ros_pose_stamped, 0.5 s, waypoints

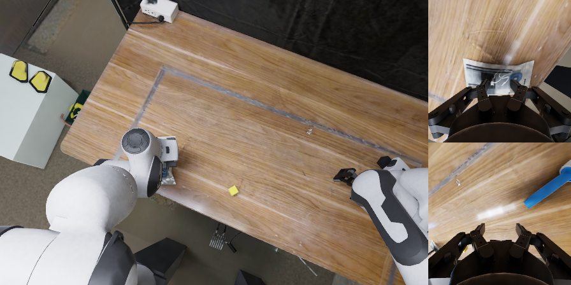R 550 -262 114, -2 25 -97, -38 -90 -22, 75. L 411 353 29, 2 2 -100, -89 -45 -3, 55. Camera 311 103 1036, 23 9 -97, 38 -93 0
right_pose: {position: {x: 0.5496, y: -0.2615, z: 0.1137}, orientation: {x: -0.974, y: 0.191, z: 0.033, w: 0.121}}
right_gripper: {position: 0.0749}
left_pose: {position: {x: 0.4109, y: 0.3525, z: 0.0288}, orientation: {x: -0.852, y: 0.523, z: -0.005, w: 0.016}}
left_gripper: {position: 0.0546}

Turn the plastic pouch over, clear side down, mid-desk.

right_pose: {position: {x: 0.4714, y: -0.1082, z: 0.1158}, orientation: {x: -0.985, y: -0.125, z: -0.068, w: 0.094}}
right_gripper: {position: 0.0748}
left_pose: {position: {x: 0.3323, y: 0.3515, z: 0.0280}, orientation: {x: -0.867, y: 0.498, z: -0.002, w: 0.005}}
left_gripper: {position: 0.0547}
